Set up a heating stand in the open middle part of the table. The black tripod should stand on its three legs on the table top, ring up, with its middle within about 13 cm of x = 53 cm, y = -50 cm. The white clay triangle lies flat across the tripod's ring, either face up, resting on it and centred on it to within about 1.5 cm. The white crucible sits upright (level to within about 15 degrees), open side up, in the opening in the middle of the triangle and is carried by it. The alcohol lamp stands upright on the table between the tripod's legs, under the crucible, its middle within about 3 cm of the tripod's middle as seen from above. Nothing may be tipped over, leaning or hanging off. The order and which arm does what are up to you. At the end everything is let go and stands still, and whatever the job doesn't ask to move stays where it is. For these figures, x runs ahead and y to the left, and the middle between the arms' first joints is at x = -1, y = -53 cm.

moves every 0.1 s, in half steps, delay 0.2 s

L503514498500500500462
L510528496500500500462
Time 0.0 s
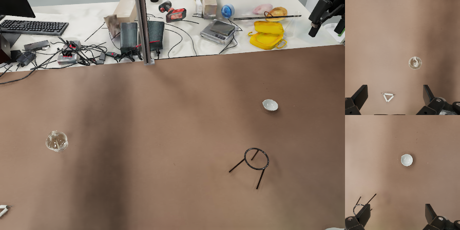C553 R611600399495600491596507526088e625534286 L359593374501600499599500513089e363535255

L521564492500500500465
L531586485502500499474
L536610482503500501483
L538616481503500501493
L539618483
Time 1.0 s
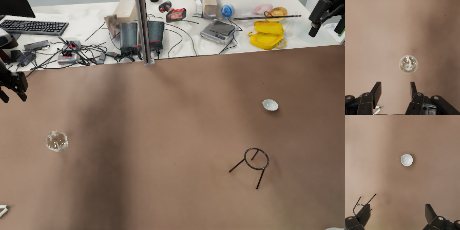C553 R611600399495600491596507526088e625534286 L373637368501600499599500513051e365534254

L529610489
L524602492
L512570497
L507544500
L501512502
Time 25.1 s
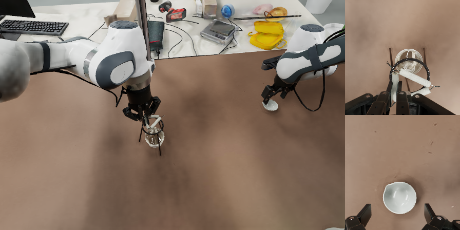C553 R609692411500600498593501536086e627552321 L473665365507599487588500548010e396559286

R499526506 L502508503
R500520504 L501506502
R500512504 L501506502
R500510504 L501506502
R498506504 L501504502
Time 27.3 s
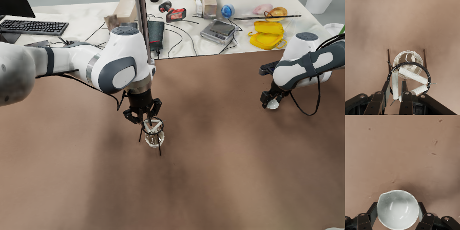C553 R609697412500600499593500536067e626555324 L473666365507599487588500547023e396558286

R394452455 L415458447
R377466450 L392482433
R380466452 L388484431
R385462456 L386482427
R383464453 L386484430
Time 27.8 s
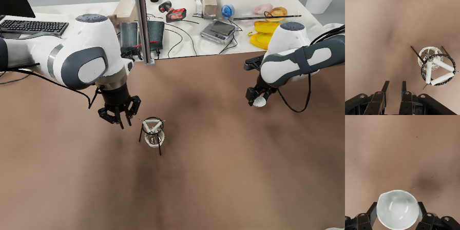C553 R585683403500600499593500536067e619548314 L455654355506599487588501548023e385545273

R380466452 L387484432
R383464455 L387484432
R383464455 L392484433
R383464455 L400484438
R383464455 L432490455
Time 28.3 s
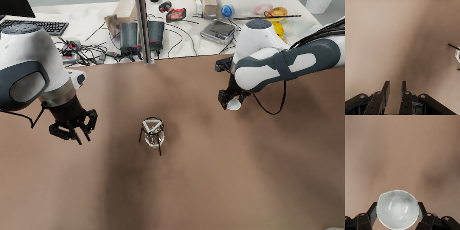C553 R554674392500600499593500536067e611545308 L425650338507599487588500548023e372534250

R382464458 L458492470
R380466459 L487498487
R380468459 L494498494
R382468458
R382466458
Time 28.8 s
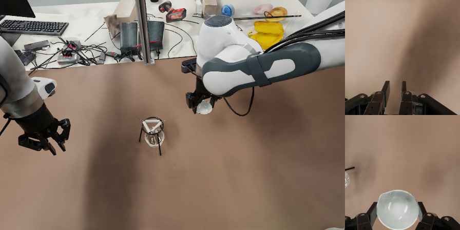C553 R522665380500600499593501536067e602547306 L412648330507599487588500548023e366532237

R380466459
R380466459
R390474463
R396480466
R430500478
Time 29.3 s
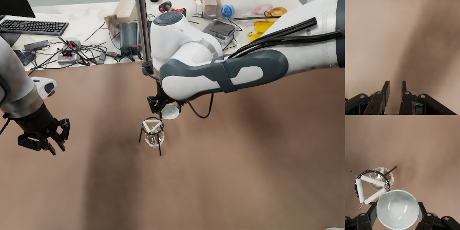C553 R491656368500600499593501536067e590553308 L412648330507599487588500548023e366532237

R459516488
R490516499
R497502502
R498494501
hold
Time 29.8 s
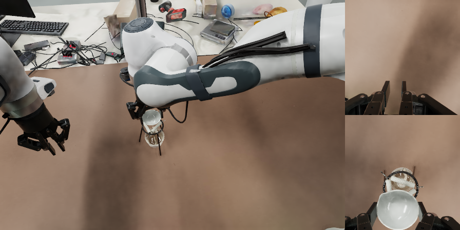C553 R478658364500600499593500535067e582560310 L412648330507599487588500548023e366532236

hold
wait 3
R498512504
R495524510
R492544517
R490554518
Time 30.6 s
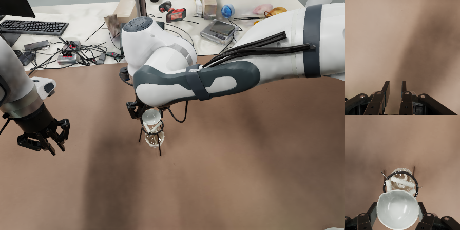C553 R478658364500600499593500535067e581561310 L412648330507599487588500548023e366532236

R493540511
R496522505
R498504501
R500508500
R500506500
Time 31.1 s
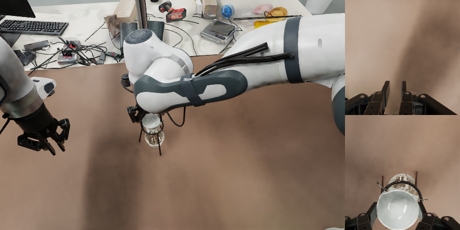C553 R477667367500600499593500536067e579565313 L412648330507599487588500548023e366532236

R500506500
R500506500
R500506500
R500506500
R500506500
R500506500
R500506500
R500506500500500500519
R500504500500500500519
R500504500500500500519
R498502501500500500514
R500482500500500500505
R500468500
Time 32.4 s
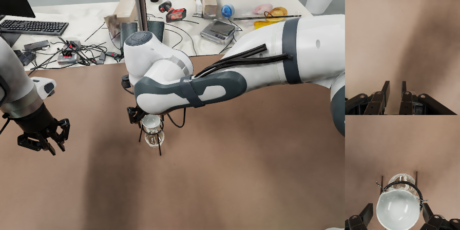C553 R477668367500600499593500536083e579565312 L412648330507599487588500548023e366532236

R511432495
R520408490
R549404484
R571422477
R563458480
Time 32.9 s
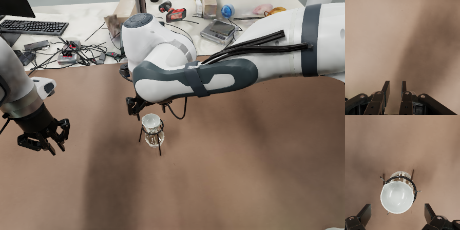C553 R479654367500600499593500535086e582560309 L412648330507599487588500548023e366532236

R540474485
R514492492
R505500497
hold
hold
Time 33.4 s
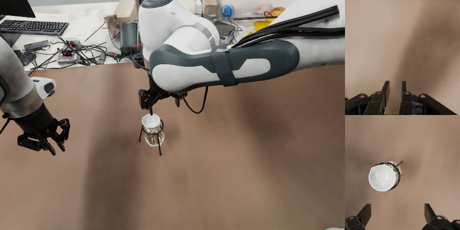C553 R490644363501600499594500535086e591550303 L412648330507599487588500548023e366532236

hold
hold
hold
hold
hold
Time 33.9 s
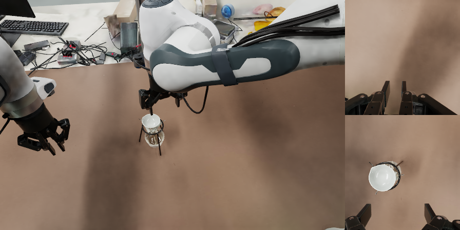C553 R490644363500600499593500536086e591550303 L412648330507599487588500548023e366532236

hold
hold
hold
hold
hold
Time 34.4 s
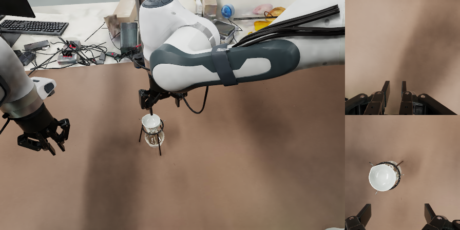C553 R490644363500600499593500536086e591550303 L412648330507599487588500548023e366532236

hold
hold
hold
hold
hold
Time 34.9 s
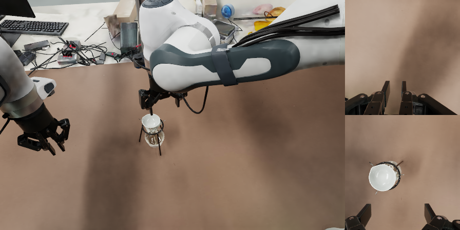C553 R490644363500600499593500536086e591550303 L412648330507599487588500548023e366532236

done
